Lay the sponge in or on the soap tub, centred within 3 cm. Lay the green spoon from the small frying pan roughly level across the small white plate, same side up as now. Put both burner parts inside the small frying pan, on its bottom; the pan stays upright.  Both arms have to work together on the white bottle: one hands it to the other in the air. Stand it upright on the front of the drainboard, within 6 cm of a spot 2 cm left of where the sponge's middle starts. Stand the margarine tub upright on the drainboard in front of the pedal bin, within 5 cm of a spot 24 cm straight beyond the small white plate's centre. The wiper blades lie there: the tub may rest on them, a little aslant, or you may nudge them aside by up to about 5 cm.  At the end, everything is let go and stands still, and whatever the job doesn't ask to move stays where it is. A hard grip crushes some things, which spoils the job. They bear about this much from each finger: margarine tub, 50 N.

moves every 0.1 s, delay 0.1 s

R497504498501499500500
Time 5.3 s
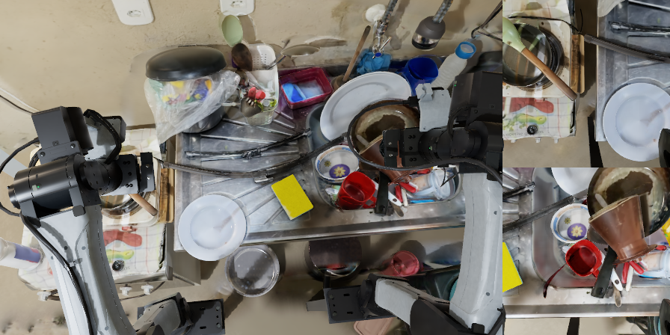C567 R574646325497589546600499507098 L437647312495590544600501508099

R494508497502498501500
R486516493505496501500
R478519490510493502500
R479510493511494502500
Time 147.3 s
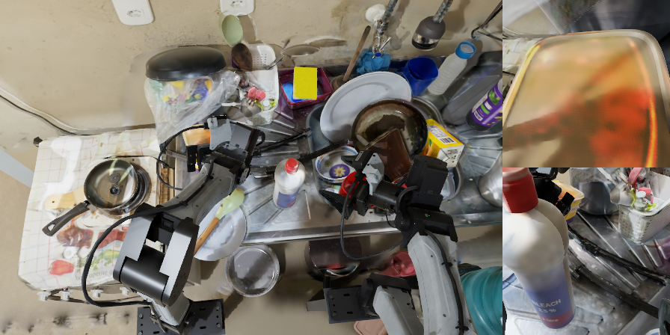C567 R543673321423536553557503582097 L466696351449562560586538533099

L504492505503500499500
L502502499
L502504499
L502504499
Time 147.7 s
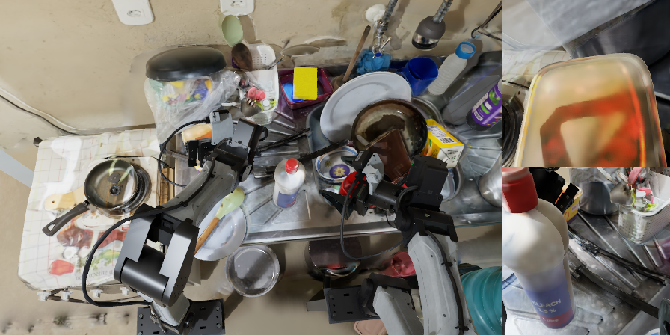C567 R543673321423536553557503582097 L467693353448559562585539535099

L501504499
L501504499
L501504499
L501503499
L501503499
L500502499
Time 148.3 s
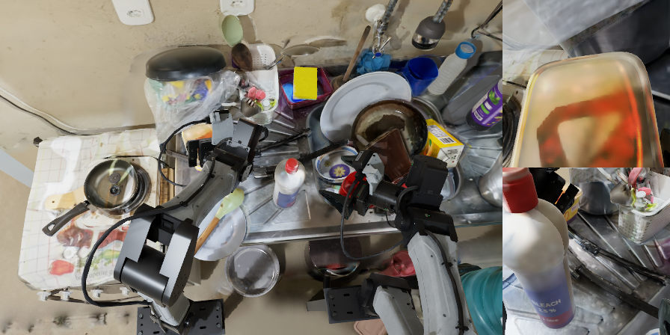C567 R543673321423536553557503582097 L467693353449560562586538534099

L499502499
L499501499
hold
hold
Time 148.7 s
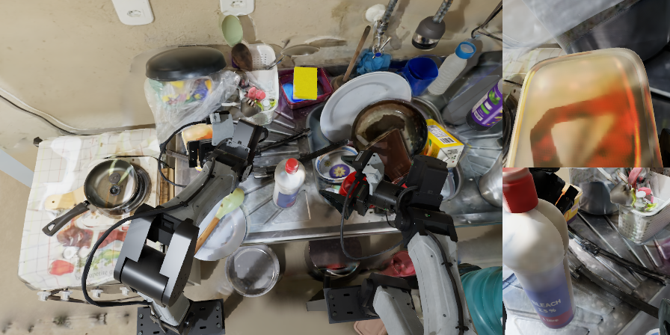C567 R543673321423536553557503582097 L467694353449561562586538533099

hold
L502498500
L504497501500500501500
L507492502
L511486504
L514479503
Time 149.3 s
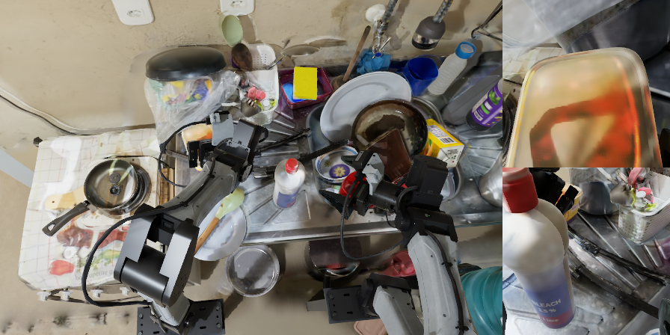C567 R543673321423536553557503582097 L468693353450561562586538534099

L515475502
L514478488499499502500
L512479476499498501500
L503479464500498498500
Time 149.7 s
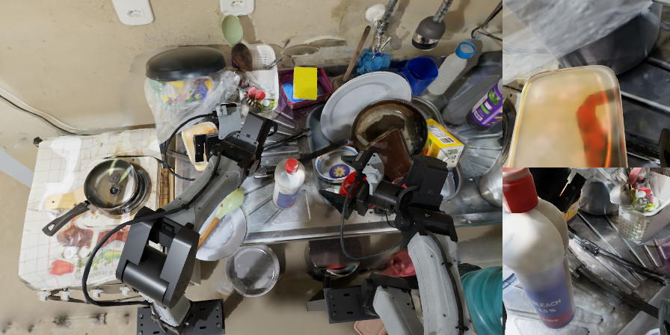C567 R543673321423536553557503582097 L473688353452561563588535533099

L493474458503498494500
L487478464504497494500
L487485467503498494500
L491493473501499494500
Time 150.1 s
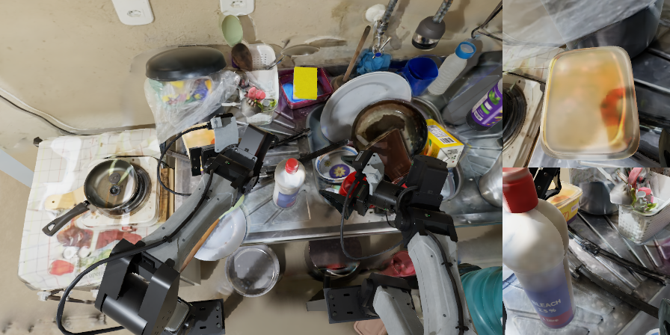C567 R543673321423536553557503582097 L472680342455561565589528536099

L491498473499500495500
L493495477500501495500
L494495481500501495500
L496498486499501497500
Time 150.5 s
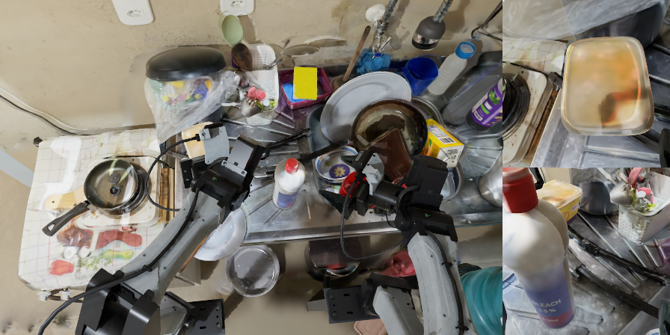C567 R543673321423536553557503582097 L470678335458562567590521537099

L497500489
L496501489498500499500
L495500488498500498500
L494498487
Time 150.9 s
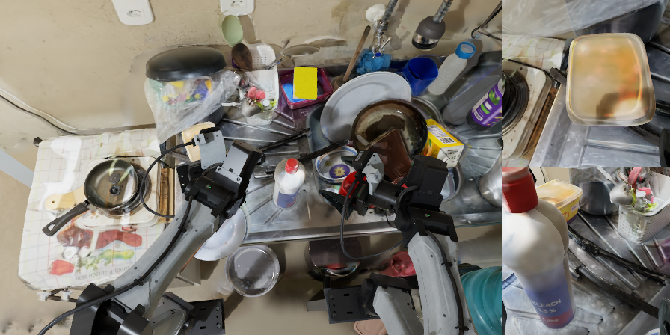C567 R543673321423536553557503582097 L469677333460562567591518537099

L494497488499500498500
L495499489
L496501492
L497502494
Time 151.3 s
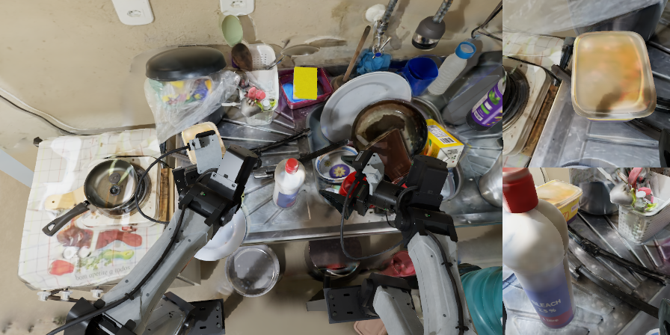C567 R543673321423536553557503582097 L468675330463563568592515537099

L498502495
L498502495
L498502496
L497502496
L498501496
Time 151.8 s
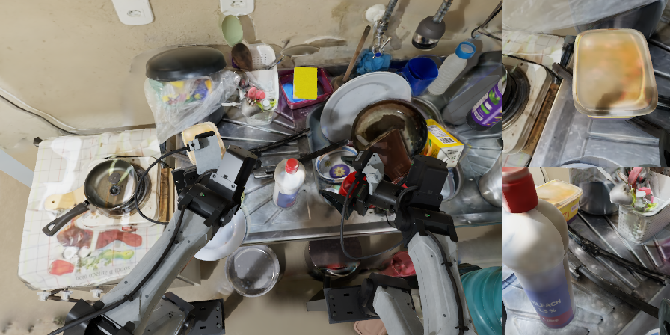C567 R543673321423536553557503582097 L468676330462563568592515536099

L499501497
hold
hold
hold
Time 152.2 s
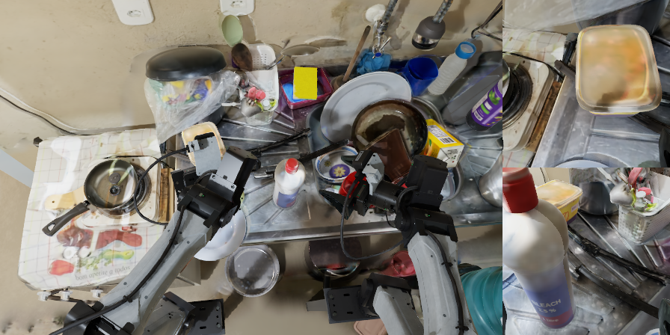C567 R543673321423536553557503582097 L467676329462564567592516536099

hold
hold
hold
hold
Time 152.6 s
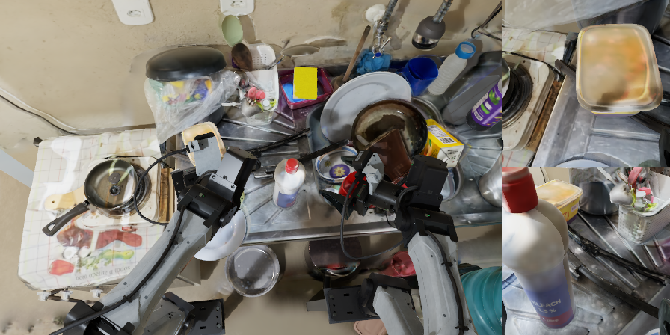C567 R543673321423536553557503582097 L467676329462564567592517536099

hold
hold
hold
hold
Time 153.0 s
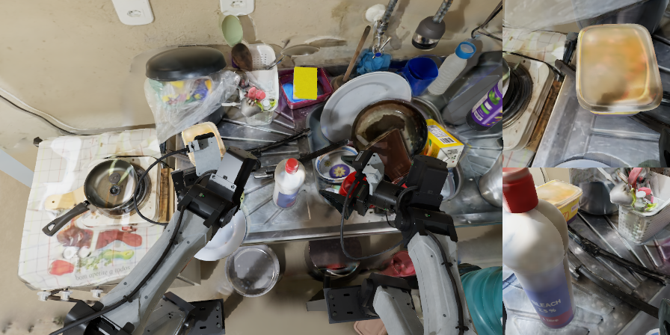C567 R543673321423536553557503582097 L467676329462564567592517536099

hold
hold
hold
hold
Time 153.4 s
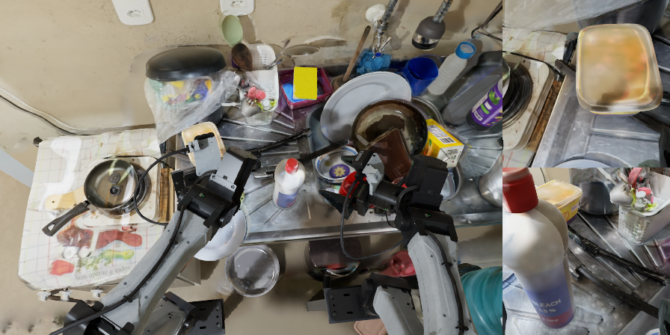C567 R543673321423536553557503582097 L467676329462564567592517536099

done
